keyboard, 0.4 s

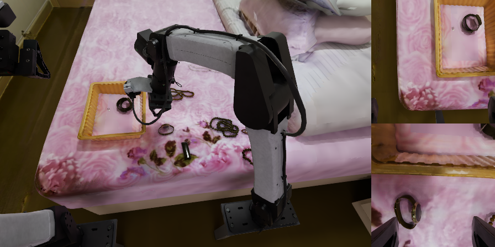R -69 459 414, -21 98 4, -19 -8 98, 66. L -320 256 298, -4 89 46, 99 -2 13, 98. Camera 569, 6 80 60, 100 -7 0

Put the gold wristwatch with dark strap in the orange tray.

R> d22 f14 s14 k2 q2 l2 x1
